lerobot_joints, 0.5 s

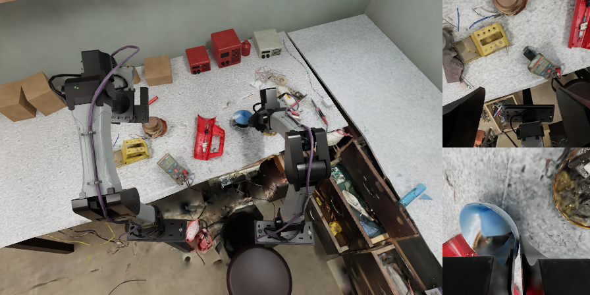R joints 9 107 68 -17 -3 54, 432 -124 48, 54 13 -83, -56 -68 -48, 6. L joints 11 85 109 -86 5 10, 277 272 299, 47 0 -88, 0 -100 0, 87. Camera -132 -20 913, 46 2 -89, 2 -100 -1
{"right_j1.pos": 9.1, "right_j2.pos": 106.9, "right_j3.pos": 68.1, "right_j4.pos": -17.4, "right_j5.pos": -2.8, "right_j6.pos": 54.3, "right_grip.pos": 6, "left_j1.pos": 11.0, "left_j2.pos": 85.0, "left_j3.pos": 109.3, "left_j4.pos": -86.3, "left_j5.pos": 5.2, "left_j6.pos": 9.7, "left_grip.pos": 100}

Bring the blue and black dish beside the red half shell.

{"right_j1.pos": 9.1, "right_j2.pos": 110.3, "right_j3.pos": 65.9, "right_j4.pos": -11.9, "right_j5.pos": -4.6, "right_j6.pos": 53.6, "right_grip.pos": 0, "left_j1.pos": 11.0, "left_j2.pos": 85.0, "left_j3.pos": 109.3, "left_j4.pos": -86.3, "left_j5.pos": 5.2, "left_j6.pos": 9.7, "left_grip.pos": 100}
